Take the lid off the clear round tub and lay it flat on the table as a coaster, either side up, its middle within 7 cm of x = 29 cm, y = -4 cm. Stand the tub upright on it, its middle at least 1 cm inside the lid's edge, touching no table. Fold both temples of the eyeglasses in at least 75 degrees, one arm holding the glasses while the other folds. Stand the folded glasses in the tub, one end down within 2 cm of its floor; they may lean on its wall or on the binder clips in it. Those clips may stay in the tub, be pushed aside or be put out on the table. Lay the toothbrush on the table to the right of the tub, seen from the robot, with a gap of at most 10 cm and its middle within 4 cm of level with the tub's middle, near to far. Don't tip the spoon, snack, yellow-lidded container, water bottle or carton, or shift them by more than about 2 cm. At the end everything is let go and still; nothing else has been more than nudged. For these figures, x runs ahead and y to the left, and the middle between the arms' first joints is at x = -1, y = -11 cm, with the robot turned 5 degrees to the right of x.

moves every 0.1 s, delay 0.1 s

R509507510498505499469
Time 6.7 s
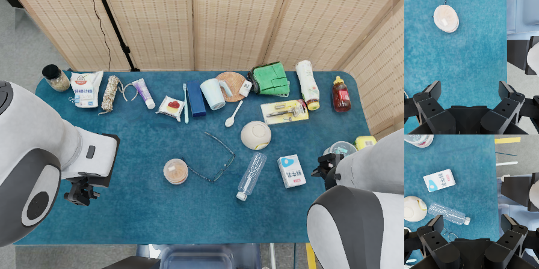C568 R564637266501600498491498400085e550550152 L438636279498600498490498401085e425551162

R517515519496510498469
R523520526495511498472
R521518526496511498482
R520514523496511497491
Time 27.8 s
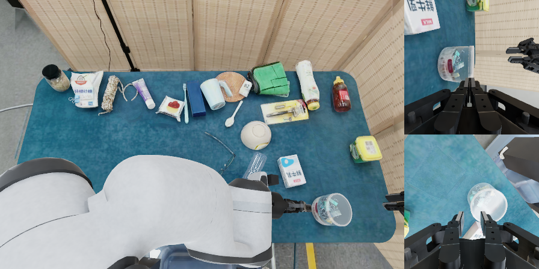C568 R631670265459591503433472431026e575548203 L578682263592538496538407497001e460565245

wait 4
L514505501500497499522
L526509502500495498522
L523510501500496499520
L517509501500497500511
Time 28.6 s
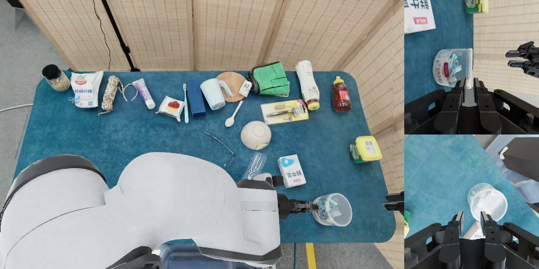C568 R631670265459591503433472431026e575548203 L584684263593536499536407499017e463568247

L513504505500496499500
L517506502500497499500
L511506499
L507503502
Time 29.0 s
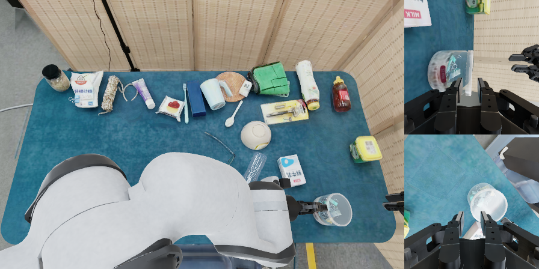C568 R631670265459591503433472431026e575548203 L590686263594535502535406501024e467573248

L507502503
L509503500
L506504500
L505502501
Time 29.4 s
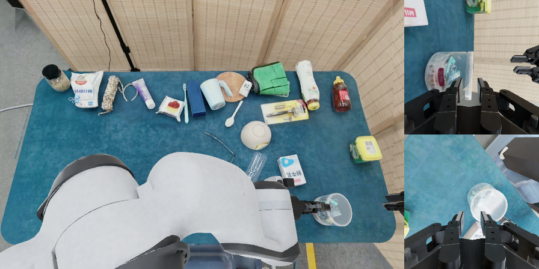C568 R631670265459591503433472431026e575548203 L593687263594535502535406501024e469575249

L506502501
L508503500
L507504500
L503502501
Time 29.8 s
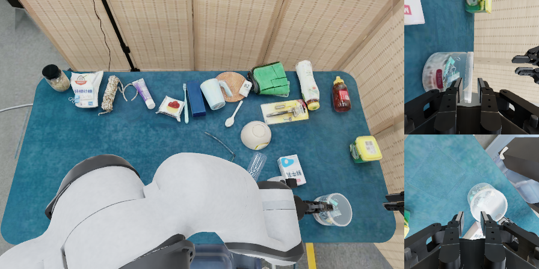C568 R631670265459591503433472431026e575548203 L595688263594535502535406501024e471576249

L501501501
hold
hold
L502502498501499500500
L504503496501499501500
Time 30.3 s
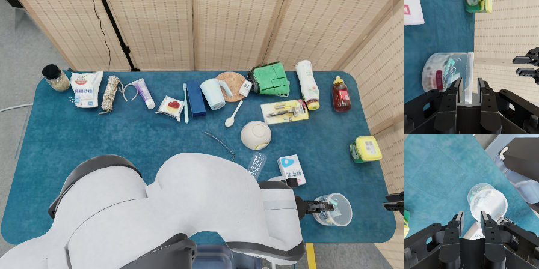C568 R631670265459591503433472431026e575548203 L596688264594535502535406501024e471577249

L504502496
L502501499
L500501502
hold
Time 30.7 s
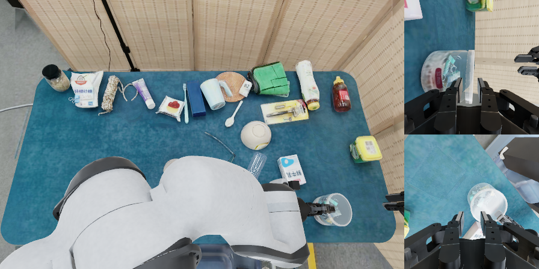C568 R631670265459591503433472431026e575548203 L597689262593536503536407500024e473577249

hold
hold
hold
R495501502501497498500 L500500500501499500476
R491502503503493497500 L500500500501499500476
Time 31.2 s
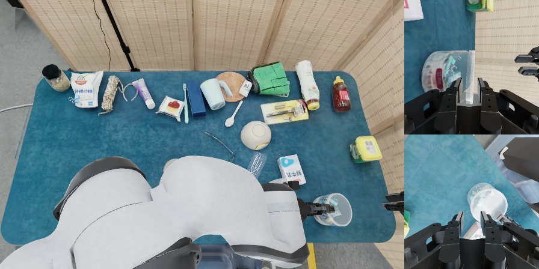C568 R631670265459591503433472431026e575548203 L597689263593536503536407500024e473577249

R487502504503492496500 L500500500500500500479
R488502502503493496500 L499499500500500500488
R489503502503492496500 L498493500500500501488
R488503503503492497500 L497486500500500501488
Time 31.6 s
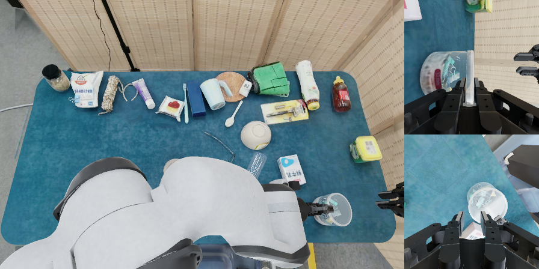C568 R626671267464593503440479423026e571546201 L597689263593536504536407500012e472576248

R490503503503492497500 L494473499500502501490
R491502503503492497500 L492465499500505500490
R494501501502496498500 L493475500500504500490
R494501501501497498500 L482488501500504500490
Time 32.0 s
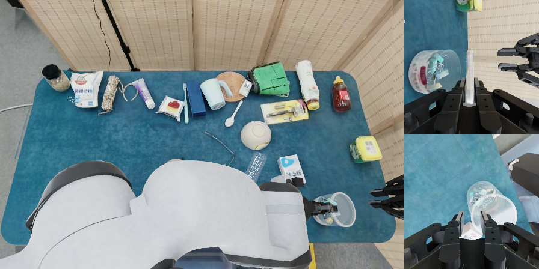C568 R622672268468595503449485416026e568545199 L595678263593537501537407498011e468570245

R494502502501495498500 L472498498499505501490
R492502502501494497500 L463493500499506501490
R492502503502495498500 L464490502500505500490
R493501501502495498500 L466494499500505500490
